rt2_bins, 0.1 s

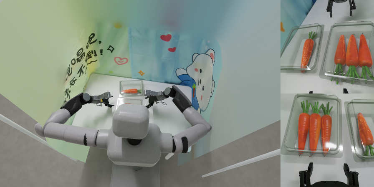R 405 -53 90, 1 64 -77, 100 3 3, 70. L 399 234 84, 34 -61 -71, -94 -24 -25, 70. Camera -194 -33 1319, 48 3 -87, 7 -100 1

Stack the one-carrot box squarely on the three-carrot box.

0 138 128 134 131 123 127 0 134 127 131 127 131 127 0
